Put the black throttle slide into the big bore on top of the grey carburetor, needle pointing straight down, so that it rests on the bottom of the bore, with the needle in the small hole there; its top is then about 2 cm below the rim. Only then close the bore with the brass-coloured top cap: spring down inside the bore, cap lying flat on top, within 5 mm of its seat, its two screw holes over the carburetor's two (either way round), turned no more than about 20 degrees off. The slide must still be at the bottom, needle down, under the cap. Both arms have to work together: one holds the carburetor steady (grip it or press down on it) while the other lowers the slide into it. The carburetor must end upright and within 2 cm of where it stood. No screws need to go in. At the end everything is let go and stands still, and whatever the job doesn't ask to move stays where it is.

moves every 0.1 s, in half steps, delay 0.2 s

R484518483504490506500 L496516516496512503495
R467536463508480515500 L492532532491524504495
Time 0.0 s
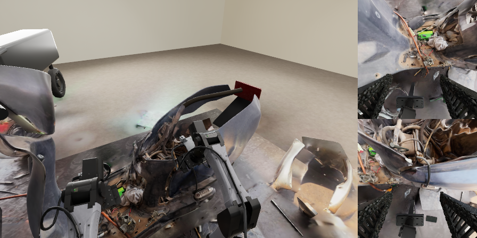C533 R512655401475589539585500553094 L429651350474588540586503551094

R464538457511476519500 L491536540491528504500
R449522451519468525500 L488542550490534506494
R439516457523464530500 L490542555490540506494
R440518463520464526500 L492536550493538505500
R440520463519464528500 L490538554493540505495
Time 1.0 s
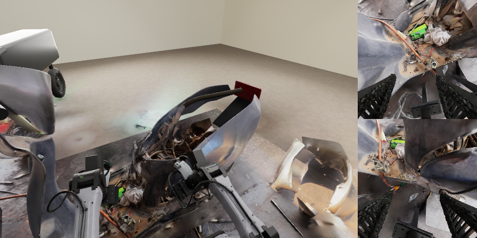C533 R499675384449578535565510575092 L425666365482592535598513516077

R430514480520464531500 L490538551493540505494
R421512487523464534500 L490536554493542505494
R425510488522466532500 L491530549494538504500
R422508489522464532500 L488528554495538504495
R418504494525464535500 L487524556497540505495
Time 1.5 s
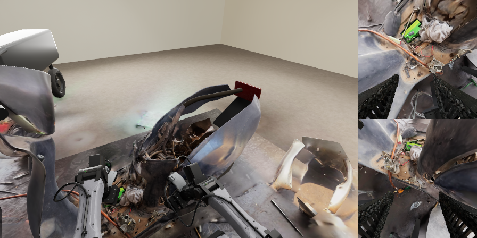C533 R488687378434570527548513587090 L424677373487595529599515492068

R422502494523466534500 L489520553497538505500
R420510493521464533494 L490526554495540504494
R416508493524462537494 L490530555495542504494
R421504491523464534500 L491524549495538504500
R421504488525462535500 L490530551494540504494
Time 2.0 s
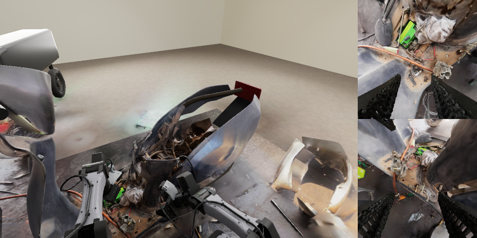C533 R475697376420558517529512595085 L421685383491596525593517468058

R415498490527460539500 L491532552492542503494
R422496489526464536500 L492530546492538503500
R421498487524462537500 L493540544487542503494
R416494488526460538500 L495546545485546503494
R433486490524468532500 L499534533487536503500
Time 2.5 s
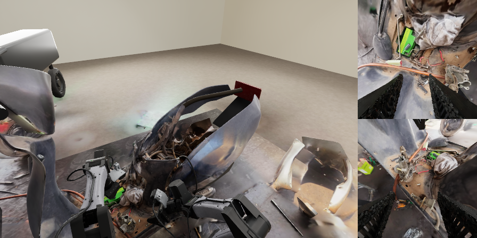C533 R464705374413548506512510599085 L419691392492597524584519450050

R439482487521470529500 L501544528484540501495
R438476489519470528500 L499550529481544502495
R438492486514468521500 L494562538482550500494
R439490491513470518500 L499574524481548497500
R445476494515474519500 L503570508482544495500
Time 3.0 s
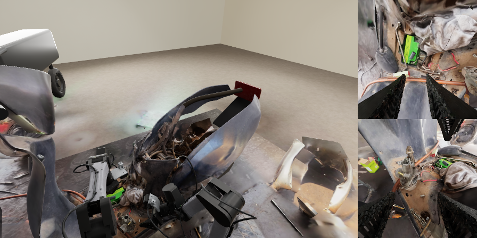C533 R454713372409541493495507600085 L414701404493598521568520429040

R458470494513478518500 L506554501485538494500
R472472493511484514500 L507540504490532493500
R481474493509486514500 L506536501493526492500
R485476494508488511500 L506536496491522491500
R485478494506490510500 L505532496493518492500
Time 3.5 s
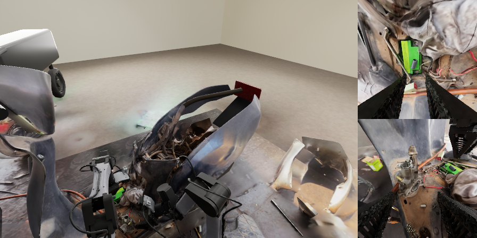C533 R449712372408538489489504599085 L414710407496599517553516416039

R485480494506490510500 L502530496493514492500
R485480494504490509500 L501528498495512493500
R487480495505490507500 L500528500495512493500
R487480495505490507500 L502528501496512491500
R487480495505490507500 L502522501497510492500
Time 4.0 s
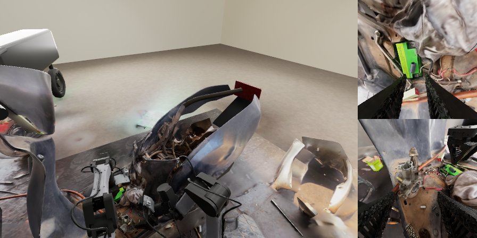C533 R449712372408537488489503599085 L414714407498599515547514413039

R488482494505492507500 L503516499497508492500
R488482494504492506500 L501510498496506494500
R488482494504492506500 L504510497496504494500
R488482494504492506500 L503512495496502494500
R488484494504492506500 L505512491495502493500
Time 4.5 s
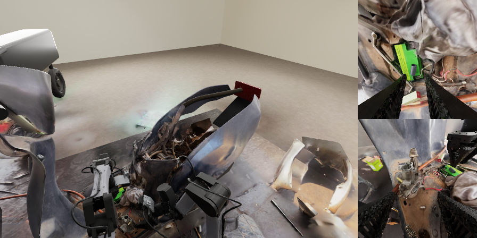C533 R449711372408537488488503599085 L414715408499599516544514411039

R488484494504492506500 L505514491495502493500
R489484495504492506500 L505512491495502493500
R491484495504492506500 L505512491495502493500
R491486495504492506500 L505514491495502493500
R490486497504494506500 L505512491495502493500
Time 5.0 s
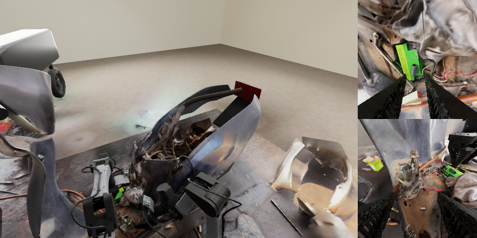C533 R449711372408537487487503599085 L414715408499599516544514411039

R490486497504494506500 L505512491495502493500
R490486497504494506500 L505512491495502493500
R490486497504494506500 L505512491495502493500
R492486498504494506500 L505514491495502493500
R490486497504494506500 L505512491495502493500
R492488498504494505500 L505508491496502495500
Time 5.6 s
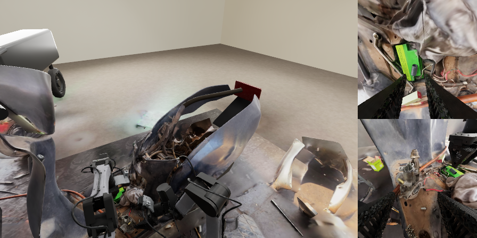C533 R448711372408536487487502599085 L414716408500599516544514411039

R492490498503496504500 L504504493
R494490499503496504500 L504502493
R495492497503496504500 L504502493
R495492497503496504500 L504502493
R495492497503496504500 L504502493
R494492499503496504500 L504502493
R494492499503496504500 L505502491
R494492499 L504504493
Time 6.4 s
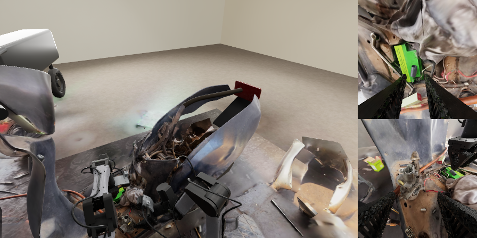C533 R448710372407535486486502599085 L414716408501599515544513411039

R496494498 L503504495
R496494498 L503504495
R496496498 L502502496
R496496500 L502502496
R494498499 L499508497498504499500
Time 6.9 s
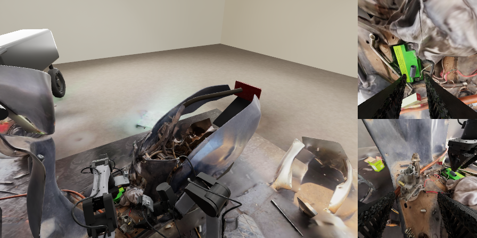C533 R448710372407535486486501599085 L414716408502599515543512411039

R490500497502494501500 L496514498498506499500
R488502496502494501500 L496516500499508497500
R488502496502494501500 L494520504499510497495
R489504495500494500500 L493518505501510498495
R491504495500494500500 L494516508501512498500
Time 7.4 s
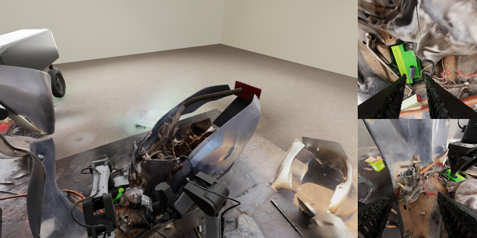C533 R446710372407535485484500599085 L413718408503599514541511409037

R488504496500494500500 L495514506503512499500
R489506495500494500500 L495516509503512499500
R489506495500494500500 L495516504501510498500
R489506495500494500500 L496520507501510498500
R489504495500492500500 L495520509503508499500
